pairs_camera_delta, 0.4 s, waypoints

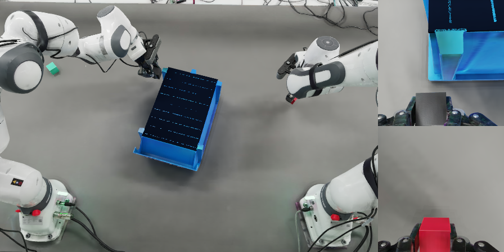R 437 -124 1263, 0 40 92, 64 -70 31, 35. L -143 -231 1296, 41 45 79, -28 89 -36, 35. Camera 1174, 0 -40 -92

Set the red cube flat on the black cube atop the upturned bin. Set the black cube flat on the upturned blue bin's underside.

R: position x=-91 y=-51 z=-127 rotation rx=+0.4 ry=+3.6 rz=+7.1 grip=-35 | L: position x=+5 y=-52 z=-140 rotation rx=-0.8 ry=-9.6 rz=-19.4 grip=-35
